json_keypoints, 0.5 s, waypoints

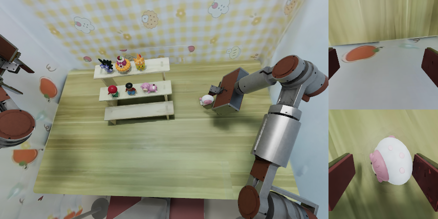R 513 -247 46, 14 45 -88, 95 -31 -1, 58. L 473 435 219, -1 3 -100, -100 0 1, 84. Camera 217 -140 627, 39 12 -91, 10 -99 -10
{"right": {"points": [496.7, -300.4, 152.2, 476.7, -234.6, 46.5, 550.3, -259.0, 45.9]}, "left": {"points": [473.9, 431.9, 338.8, 420.8, 435.5, 219.3, 524.8, 435.1, 218.4]}}

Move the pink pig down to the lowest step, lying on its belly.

{"right": {"points": [480.6, -161.6, 255.6, 467.1, -85.8, 155.7, 539.6, -113.1, 155.2]}, "left": {"points": [473.7, 429.0, 338.8, 420.7, 432.7, 219.3, 524.7, 432.2, 218.4]}}
